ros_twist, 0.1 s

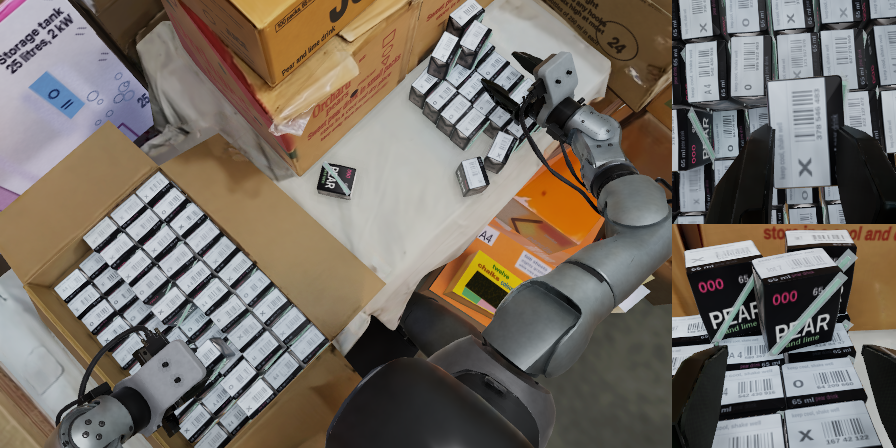R 196 -476 111, 95 -18 -27, -19 -98 -1, 60. L 257 123 184, -11 -56 -82, -98 21 -1, 24. Camera 155 -19 854, 12 -15 -98, -78 -63 0

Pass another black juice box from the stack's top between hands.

right_twist: {linear: {x: 0.000, y: 0.001, z: 0.004}, angular: {x: 0.00, y: 0.00, z: 0.00}}
right_gripper: {position: 0.061}
left_twist: {linear: {x: 0.000, y: 0.000, z: 0.000}, angular: {x: 0.00, y: 0.00, z: 0.00}}
left_gripper: {position: 0.018}
